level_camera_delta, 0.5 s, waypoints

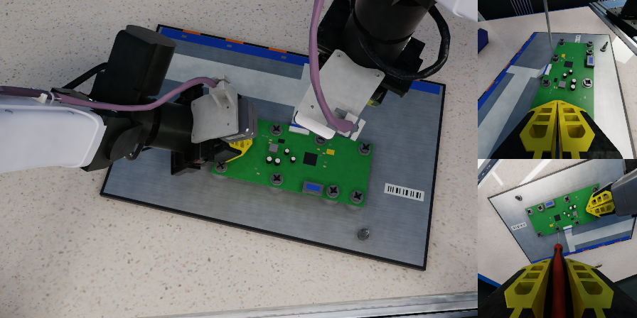R 130 536 303, -4 100 5, -87 -5 48, 18. L 18 667 293, 83 55 7, 3 8 -100, 0. Camera 711, 2 93 37, 100 -2 0

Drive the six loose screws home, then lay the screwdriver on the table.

R497514499498497498482 L490524486491499508500
